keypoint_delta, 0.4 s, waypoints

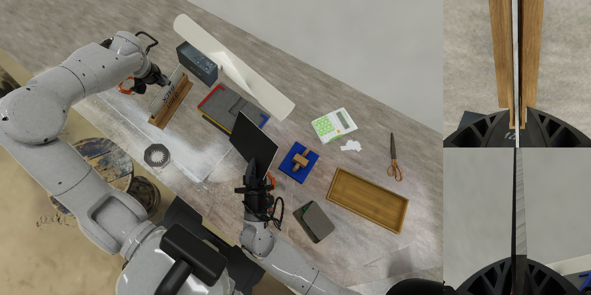R 104 765 226, -1 -33 94, 86 48 17, 5. L -230 789 554, 16 94 30, -89 0 46, 24. Camera 954, 0 94 34, 100 0 0

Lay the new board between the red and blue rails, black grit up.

R433517535522533511501542507 L500500500504500498497500502
